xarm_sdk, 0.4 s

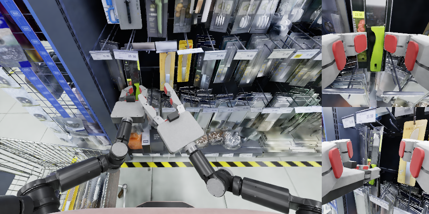R 548 45 994, 85 50 18, 51 -86 0, 106. L 708 155 870, 98 0 -21, -1 -100 0, 21. Base. Camera 80 2 1461, 64 2 -77, 1 -100 -2
right.set_servo_cartesian([548.3, 45.4, 994.4, 0.1, -79.5, -149.7])
right.set_gripper_position(850)
left.set_servo_cartesian([708.3, 155.4, 869.7, -179.0, -77.9, -1.3])
left.set_gripper_position(172)
base.move(0.0, 0.0, 0.0)

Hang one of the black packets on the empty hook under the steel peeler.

right.set_servo_cartesian([548.3, 45.3, 994.3, 0.2, -79.5, -149.7])
left.set_servo_cartesian([735.8, 157.3, 871.0, -178.5, -78.0, -1.6])
left.set_gripper_position(168)
